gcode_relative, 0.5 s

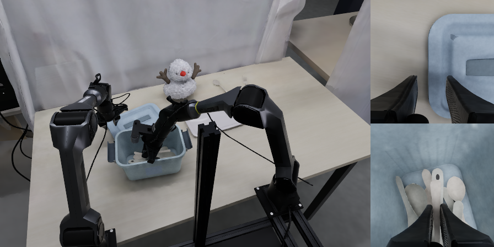R 271 95 80, 13 45 -88, 96 -28 0, 8. L 465 206 70, 24 4 -97, 26 -97 2, 34. Camera -323 118 838, 66 -20 -72, -29 -96 0

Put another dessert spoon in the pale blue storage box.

T1 G91 G1 X-0.7 Y0.0 Z-0.1 A-0.2 B-0.1 C0.0 S27.7
T2 G91 G1 X0.0 Y0.0 Z0.0 A0.0 B0.0 C0.0 S35.1
